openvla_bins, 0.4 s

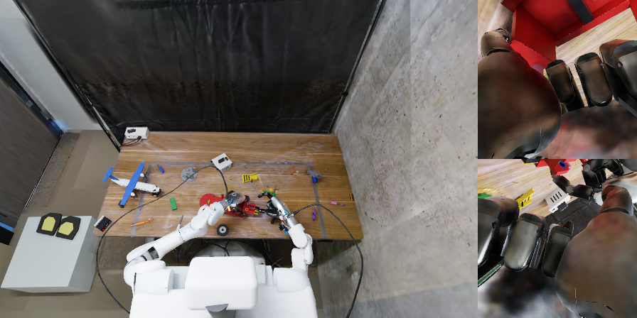R 104 233 1318, -87 5 49, -26 80 -54, 54, tips -33 -130 241, -31 -196 243, -7 -144 142, 13 -146 138, 32 -150 128. L 33 273 1405, 33 59 74, 25 -81 54, 57, tips -39 136 234, -41 207 235, -12 152 144, 5 158 133, 24 162 123. Camera 1373, 2 -55 -83

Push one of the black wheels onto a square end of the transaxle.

128 128 128 128 128 128 116 130 124 127 130 134 127 128 128 128 128 128 128 128 128 128 129 128 127 127 130 128 226 124 118 128 124 138 127 128 128 128 128 128 128 128 128 128
